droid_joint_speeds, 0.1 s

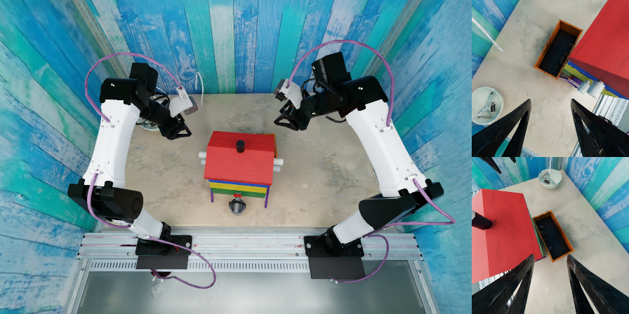R joints 21 93 111 -73 -27 -35, 325 -98 339, 32 61 -73, 90 -44 2, 44. L joints -6 94 110 -87 24 52, 322 207 294, 25 -43 -86, -88 -48 -1, 59. Camera -108 22 852, 49 3 -87, 1 -100 -2

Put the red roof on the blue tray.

[-0.08, 0.00, 0.00, 0.02, -0.02, 0.01, 0.50, 0.00, 0.00, 0.00, 0.00, 0.00, 0.00, 0.37]
